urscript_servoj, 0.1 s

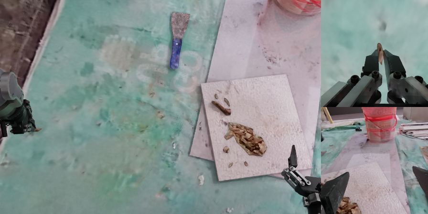R joints -101 76 34 128 13 -12 -1, 417 -216 193, 95 14 -26, 15 -99 0, 88. L joints 81 -27 -40 -101 -154 -23 -83, 298 496 57, 1 0 -100, 94 35 1, 9. Camera 93 59 1028, 36 11 -93, 30 -96 0
servoj([-1.7571, 1.3245, 0.5948, 2.2391, 0.2231, -0.2120, -0.0207]) # right
rq_move(0) # right
servoj([1.4113, -0.4717, -0.7035, -1.7662, -2.6893, -0.4061, -1.4514]) # left
rq_move(229) # left

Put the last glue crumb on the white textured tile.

servoj([1.3209, -0.4414, -0.6003, -1.8199, -2.7067, -0.4520, -1.4622]) # left
rq_move(255) # left
